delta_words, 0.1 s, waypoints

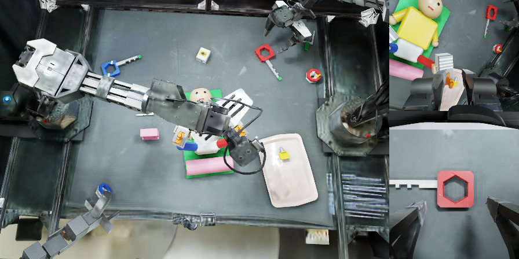R 279 849 552, -45 85 -27, -53 -1 85, 69. L 96 669 226, 38 88 28, 70 -47 54, 24. Camera 909, 1 96 28, 100 -1 0

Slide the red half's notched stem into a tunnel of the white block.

R right 11 down 8 away 7 cw 1 tipright 1 open 1 L up 1 cw 1 close 2
